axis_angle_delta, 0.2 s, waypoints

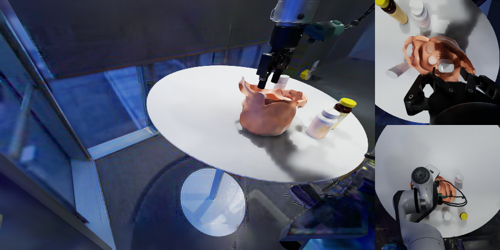R 536 26 141, -2 0 -100, -6 100 0, 78. Camera 293 508 342, 64 -44 -63, -54 -84 3

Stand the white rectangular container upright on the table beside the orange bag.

position: 1.0 0.4 -0.1; rotation: -0.09 -1.00 -0.03 1.1; gripper: 7.8
